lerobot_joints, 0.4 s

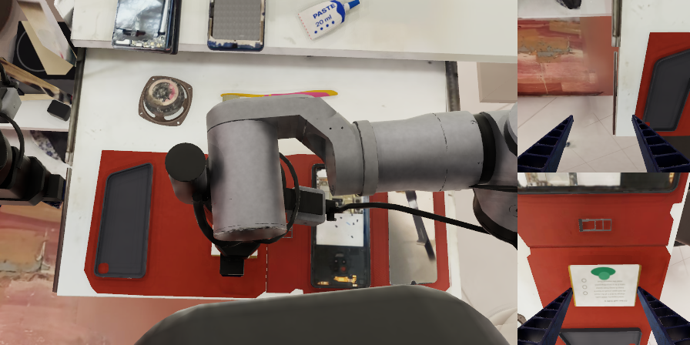R joints -73 -30 70 -105 -66 86 97, 284 10 44, 0 0 -100, -99 13 0, 85. L joints -68 77 -71 -106 86 74 50, 339 282 77, 0 0 -100, -14 -99 0, 78. Camera 140 -8 833, 26 -3 -96, -11 -99 0
{"right_j1.pos": -72.8, "right_j2.pos": -29.7, "right_j3.pos": 70.0, "right_j4.pos": -105.0, "right_j5.pos": -65.7, "right_j6.pos": 86.2, "right_j7.pos": 96.5, "right_grip.pos": 82, "left_j1.pos": -67.8, "left_j2.pos": 77.1, "left_j3.pos": -70.8, "left_j4.pos": -106.3, "left_j5.pos": 86.4, "left_j6.pos": 74.2, "left_j7.pos": 50.1, "left_grip.pos": 75}

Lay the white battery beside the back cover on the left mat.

{"right_j1.pos": -76.5, "right_j2.pos": -19.4, "right_j3.pos": 70.2, "right_j4.pos": -90.7, "right_j5.pos": -66.4, "right_j6.pos": 85.6, "right_j7.pos": 93.4, "right_grip.pos": 71, "left_j1.pos": -67.8, "left_j2.pos": 77.1, "left_j3.pos": -70.8, "left_j4.pos": -106.3, "left_j5.pos": 86.4, "left_j6.pos": 74.2, "left_j7.pos": 50.1, "left_grip.pos": 76}
